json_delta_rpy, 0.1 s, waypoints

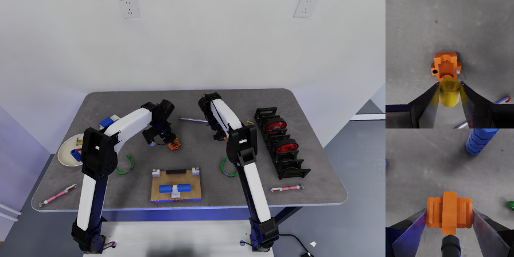R 463 -200 62, 3 -34 -94, -99 -10 0, 55. L 426 46 82, 17 -19 -97, 87 49 5, 26. Camera -126 -53 815, 64 -1 -76, -1 -100 0

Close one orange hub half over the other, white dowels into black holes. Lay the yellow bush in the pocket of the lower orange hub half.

{"right": {"position": {"x": 0.3, "y": 2.2, "z": 2.5}, "rotation": {"roll": 0.6, "pitch": -0.6, "yaw": -0.5}, "grip": 0.16}, "left": {"position": {"x": -2.8, "y": 1.1, "z": -21.0}, "rotation": {"roll": -0.7, "pitch": 2.8, "yaw": 2.2}, "grip": 0.00}}
